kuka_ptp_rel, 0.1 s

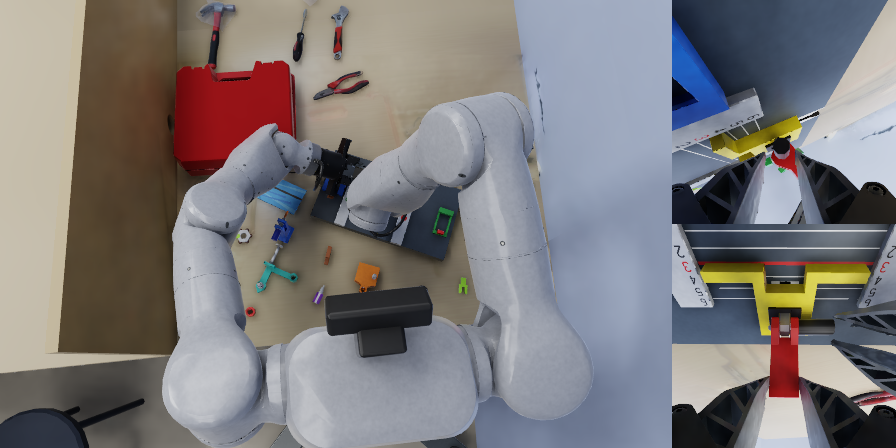R joints 24 -98 -70 -106 26 40 22, 440 -122 90, 57 -26 -78, 43 90 1, 19. L joints 22 -79 30 -39 129 45 44, 448 -80 57, -16 -85 -51, 83 -39 39, 21. Camera 22 50 1057, 30 -3 -95, -10 -99 0

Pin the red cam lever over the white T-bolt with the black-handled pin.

R: GRIP(0.0)
L: PTP_REL {A1 -3.42, A2 2.10, A3 -0.02, A4 -3.77, A5 -0.72, A6 -4.65, A7 0.00}
L: GRIP(21.1)
